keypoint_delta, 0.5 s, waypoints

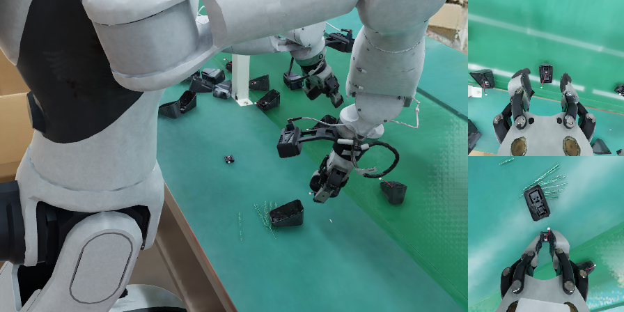R 169 629 842, -33 94 8, 22 0 98, 15. L 234 600 1206, 40 87 30, 60 0 -80, 55. Camera 696, 0 54 84, 100 0 0

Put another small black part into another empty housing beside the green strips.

R458501509505499494489500466 L500500500503500496497500503
